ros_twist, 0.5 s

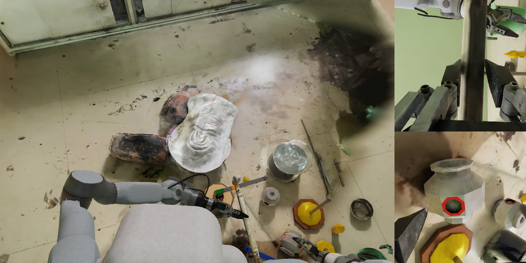R 189 -462 113, 43 41 -81, 44 68 58, 101. L 255 -218 274, -26 -97 0, 0 0 -100, 26. Camera -7 -37 1476, 45 1 -89, 5 -100 2

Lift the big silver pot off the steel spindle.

right_twist: {linear: {x: -0.017, y: -0.022, z: -0.043}, angular: {x: 0.49, y: -0.41, z: 0.01}}
right_gripper: {position: 0.101}
left_twist: {linear: {x: 0.000, y: 0.000, z: 0.000}, angular: {x: 0.00, y: 0.00, z: 0.00}}
left_gripper: {position: 0.000}
